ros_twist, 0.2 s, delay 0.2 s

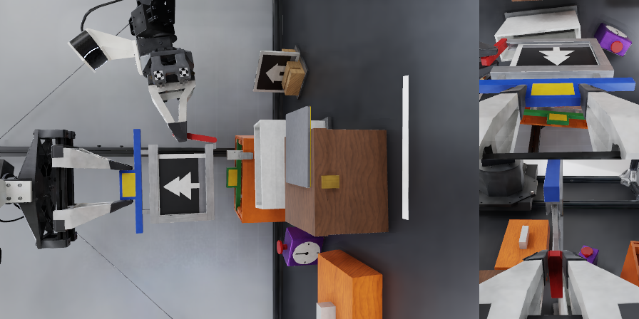R 166 -24 224, 1 98 -17, 100 0 3, 10. L 162 48 305, 1 -1 -100, 2 100 -1, 40. Camera -297 11 227, 98 1 -17, -17 0 -98

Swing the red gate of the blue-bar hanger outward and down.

right_twist: {linear: {x: 0.001, y: -0.034, z: -0.063}, angular: {x: 0.04, y: -0.01, z: 0.02}}
right_gripper: {position: 0.003}
left_twist: {linear: {x: 0.000, y: 0.000, z: 0.000}, angular: {x: 0.00, y: 0.00, z: 0.00}}
left_gripper: {position: 0.000}
